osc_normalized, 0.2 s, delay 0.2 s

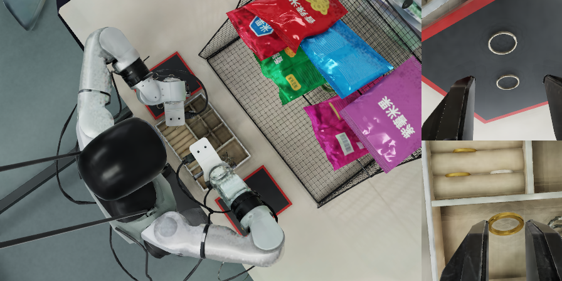R 170 -46 57, 5 42 -90, 100 -8 2, 18. L 219 171 46, 15 31 -94, -84 54 4, 35. Camera 74 -173 1220, 12 15 -98, 79 -61 0

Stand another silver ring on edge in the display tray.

[-0.016, 0.068, -0.008, 0.121, -0.012, 0.006, 0.69, 0.024, 0.031, -0.010, 0.004, -0.010, 0.115, 0.10]
